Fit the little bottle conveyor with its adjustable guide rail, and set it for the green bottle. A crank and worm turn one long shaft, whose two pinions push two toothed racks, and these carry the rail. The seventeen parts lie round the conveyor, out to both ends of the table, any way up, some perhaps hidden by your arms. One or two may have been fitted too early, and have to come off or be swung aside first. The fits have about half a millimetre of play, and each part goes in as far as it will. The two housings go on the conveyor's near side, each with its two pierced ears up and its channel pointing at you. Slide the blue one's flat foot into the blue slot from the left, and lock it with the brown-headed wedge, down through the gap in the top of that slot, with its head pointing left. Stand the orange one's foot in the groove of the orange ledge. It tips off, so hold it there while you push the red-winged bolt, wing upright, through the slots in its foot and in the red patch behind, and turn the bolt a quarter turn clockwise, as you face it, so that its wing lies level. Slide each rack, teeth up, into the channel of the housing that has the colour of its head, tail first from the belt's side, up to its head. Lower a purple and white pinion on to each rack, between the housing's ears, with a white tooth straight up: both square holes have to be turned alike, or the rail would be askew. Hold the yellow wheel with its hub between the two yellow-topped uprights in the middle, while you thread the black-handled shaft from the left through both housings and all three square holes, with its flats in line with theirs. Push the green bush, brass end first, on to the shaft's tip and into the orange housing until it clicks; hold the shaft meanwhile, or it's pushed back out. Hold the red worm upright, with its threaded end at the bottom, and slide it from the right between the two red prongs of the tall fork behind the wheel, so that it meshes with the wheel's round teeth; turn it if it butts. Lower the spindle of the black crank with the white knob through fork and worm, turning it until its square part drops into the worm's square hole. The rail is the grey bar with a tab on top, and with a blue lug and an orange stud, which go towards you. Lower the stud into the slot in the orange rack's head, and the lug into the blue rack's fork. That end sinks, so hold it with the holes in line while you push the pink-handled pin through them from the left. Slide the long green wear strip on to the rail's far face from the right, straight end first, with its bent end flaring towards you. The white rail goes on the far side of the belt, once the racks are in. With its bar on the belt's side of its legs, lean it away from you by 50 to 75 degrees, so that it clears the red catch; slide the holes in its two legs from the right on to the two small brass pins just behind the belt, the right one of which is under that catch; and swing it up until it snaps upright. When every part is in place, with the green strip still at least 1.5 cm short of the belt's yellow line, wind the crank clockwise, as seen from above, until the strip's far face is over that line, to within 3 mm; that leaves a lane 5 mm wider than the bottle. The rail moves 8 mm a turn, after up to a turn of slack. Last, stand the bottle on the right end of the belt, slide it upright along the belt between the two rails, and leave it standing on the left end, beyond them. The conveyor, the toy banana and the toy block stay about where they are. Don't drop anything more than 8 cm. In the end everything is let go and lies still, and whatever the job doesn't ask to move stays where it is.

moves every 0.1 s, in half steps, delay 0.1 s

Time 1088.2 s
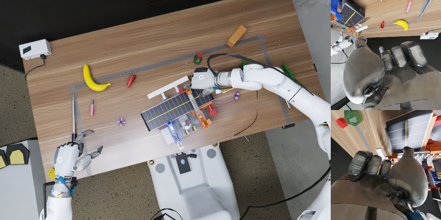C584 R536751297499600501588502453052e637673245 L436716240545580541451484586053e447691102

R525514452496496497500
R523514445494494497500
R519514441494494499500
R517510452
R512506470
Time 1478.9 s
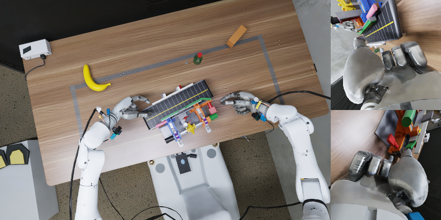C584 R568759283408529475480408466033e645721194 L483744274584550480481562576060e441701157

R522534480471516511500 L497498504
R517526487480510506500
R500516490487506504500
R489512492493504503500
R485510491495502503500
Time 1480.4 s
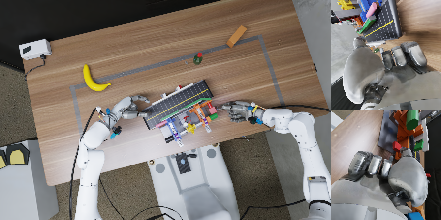C584 R566766278403517481485402487033e650718194 L483744274584550481481562576060e441701157

hold
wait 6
R487500495
R477502494498500502500
R471500492e504494509
R476498496e514486511
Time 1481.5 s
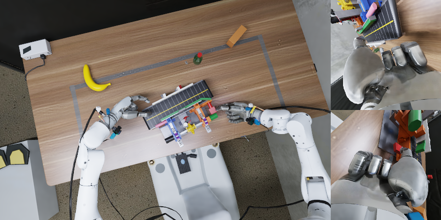C584 R562766277403515480487402488033e649719194 L483744274584550481481562576060e441701157

R491504496
R491504496
R486502497e514486511
R482500497e518480514
R489506496
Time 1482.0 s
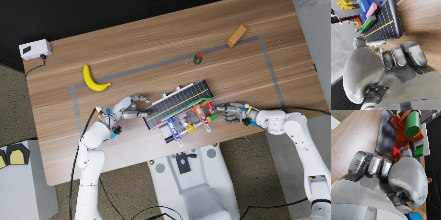C584 R559767276403516481486402488033e651717196 L483744274584550481481562576060e441701157

R492504499498500500465
R496498501498500502465e505494507
R500498502500500500492e507492505
R500500500500500498492
R500500502500500498492
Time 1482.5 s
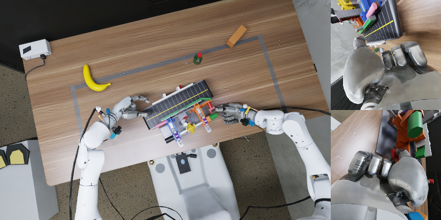C584 R558767276403516480486402489010e653715197 L483744274584550481481562576060e441701157

hold
hold
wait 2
R500500500497500507492
R500500500493500517492
R500500502490500520492e517480507
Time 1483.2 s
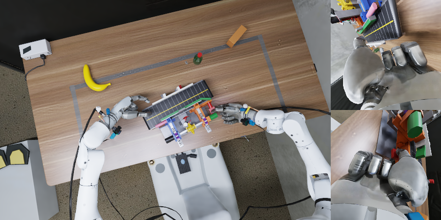C584 R558767276403512480489401491010e653714198 L483744274584550481481562576060e441701157

R500500502490500520492e518478512
R500500500490498519492
R500500502490500519492
R500500502494500511492
hold
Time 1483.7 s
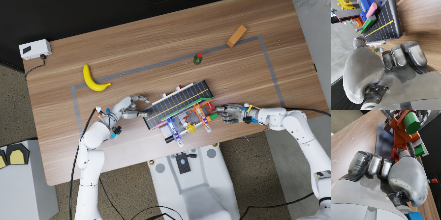C584 R558767276402494479507400500010e655711200 L483744274584550481481562576060e441701157

hold
hold
hold
R500500502502500500518
R500500502502500500518
R500500502500500500513
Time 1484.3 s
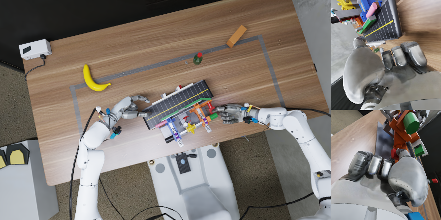C584 R558767276402494479507400499022e655711200 L483744274584550481481562576061e441701157

hold
hold
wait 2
R512500502
R522500504
R520502504
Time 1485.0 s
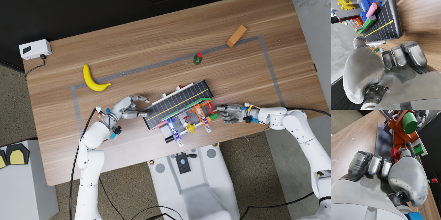C584 R560767276403493478507400500023e655711200 L483744274584550481481562576061e441701157

R517502505
R515500505
R519502506
R517502505
R519502506
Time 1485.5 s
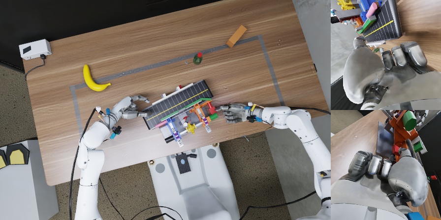C584 R563767277403493478507400500023e657709200 L483744274584550481481562576061e441701157

R517500505e514484503
R511500504e510486502
R504502499
hold
hold
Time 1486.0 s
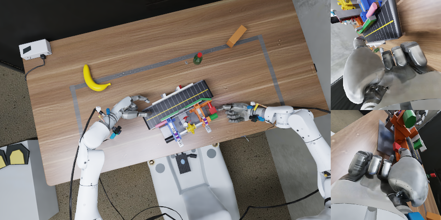C584 R566767278402494479507400499023e659707201 L483744274584550481481562576061e441701157

hold
R522496504506498501505
R545492509510494502505
R536484505518486499507
R510472502527480499505
R483464491530476502506
R480462490532476502505
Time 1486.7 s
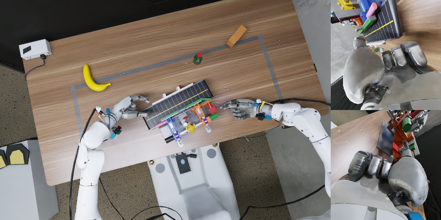C584 R570761279406497465510402482033e662702201 L483744274584550481481562576061e441701157

R476462489532476502507
R476464489531476500505
R471462490531476500500
R469458492532476502500
R469458492532476502500
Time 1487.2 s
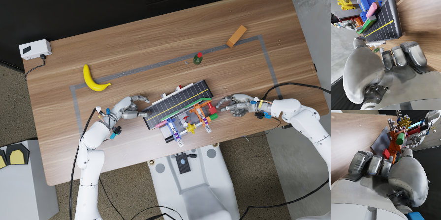C584 R563752277415508447517411458038e663699203 L483744274584550481481562576061e441701157

R469460490530476502500
R469458492530476502500
R469456492532476502500
R469456494532476502500
R469458492532476502500
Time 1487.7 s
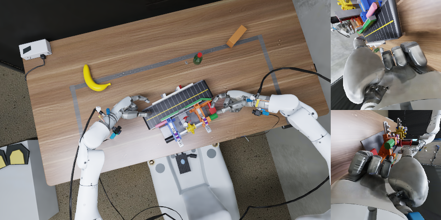C584 R556742274428523435529425440038e663697207 L483744274584550481481562576061e441701157

R469456494532476502500
R469456492532476504500
R467454494532476504500
R467456494532476502500
R467454494532476502500
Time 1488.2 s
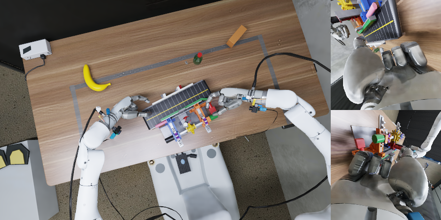C584 R550734273440539430543442431038e661697211 L483744274584550481481562576061e441701157

R467454494532476504500
R467454494532476504500
R467454494532478502500
R467454494532478502500
R467452494532476504500
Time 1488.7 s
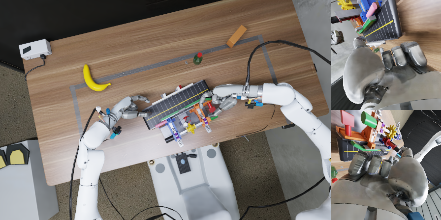C584 R543724271453558433558462428038e656697217 L483744274584550481481562576061e441701157

R467454494532476504500
R466456496532476502500
R467456494534476502500
R466456496534476504500
R467460494532476504500
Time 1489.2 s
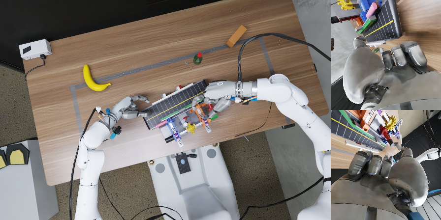C584 R535714268466575443574484434038e650696224 L483744274584550481481562576061e441701157

R465464491532478502500
R463482483528480503500
R462500476524482503500
R473508481514488501500
R483512484506496501500
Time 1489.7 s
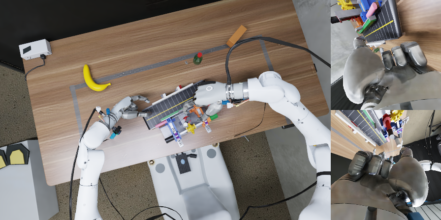C584 R527710264473586456584499446038e644697230 L483744274584550481481562576061e441701157

R490518490
R492522486
R494520489
R494516491
R494514491
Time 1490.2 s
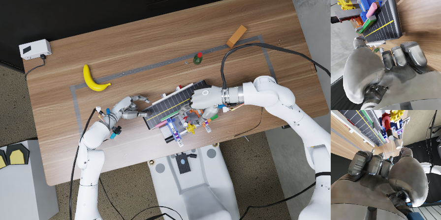C584 R525714262473587458585500447038e643698229 L483744274584550481481562576061e441701157

R494512491
R494512491
R495510493
R495504495
R496500497
